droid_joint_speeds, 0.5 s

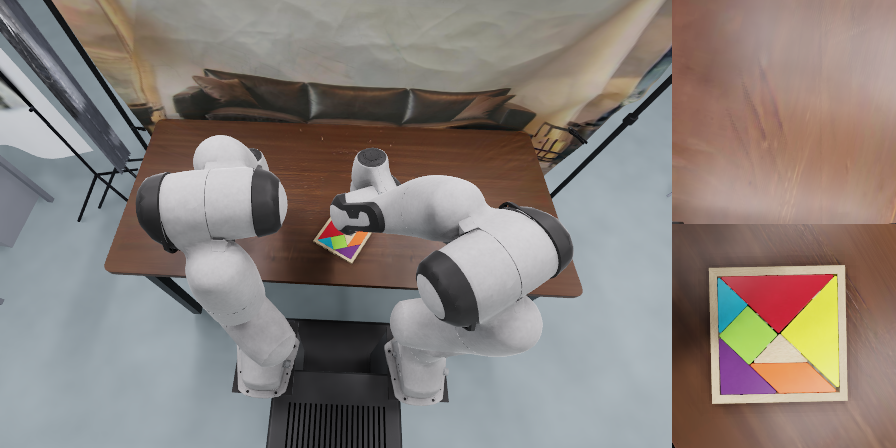R joints 1 -11 27 -156 8 145 6, 354 -43 186, 1 -1 -100, 87 -49 1, 78. L joints -43 2 49 -158 -3 159 -52, 390 273 118, 0 1 -100, 96 28 0, 77. Camera -190 37 1125, 48 0 -88, 4 -100 2

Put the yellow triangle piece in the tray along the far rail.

[0.03, 0.00, -0.03, 0.00, -0.01, 0.00, 0.00, 0.00, 0.00, 0.00, 0.00, 0.00, 0.00, 0.00, 0.00, 0.00]
